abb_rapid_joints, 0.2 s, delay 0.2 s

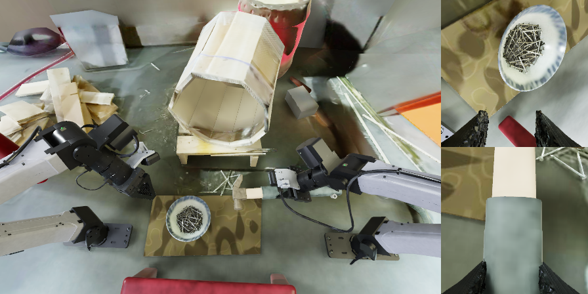R joints 43 75 34 -25 -27 -48, 145 -159 67, -4 58 -81, 99 10 3, 33. L joints -37 63 52 -71 31 -15, 93 221 162, -23 -48 -85, -35 -77 53, 37. Camera -85 4 732, 51 4 -86, 4 -100 -2
T_ROB_R: MoveAbsJ [43.0,74.7,34.2,-24.5,-27.4,-47.5], vmax, fine, tool0;
T_ROB_R: g_MoveTo 32.9;
T_ROB_L: MoveAbsJ [-37.1,63.4,52.3,-71.3,31.0,-15.2], vmax, fine, tool0;
T_ROB_L: g_MoveTo 37.2;

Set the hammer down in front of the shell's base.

T_ROB_R: MoveAbsJ [49.3,90.1,39.9,-13.7,-25.3,-38.8], vmax, fine, tool0;
T_ROB_R: g_MoveTo 0.0;
T_ROB_L: g_MoveTo 38.2;
